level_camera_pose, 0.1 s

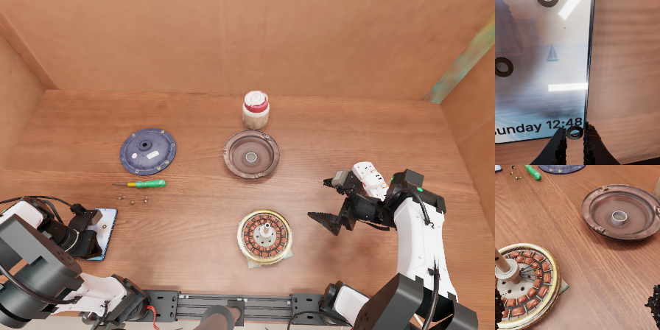R 193 636 255, -76 50 42, 49 1 87, 96. L -415 789 152, 18 98 -8, 98 -19 -2, 10. Camera 825, 1 88 48, 100 -1 0
R548659314424550542549501587096 L396697288518598492598481498010

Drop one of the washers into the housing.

R548659314424550542549501587097 L403686300513599501599487495005
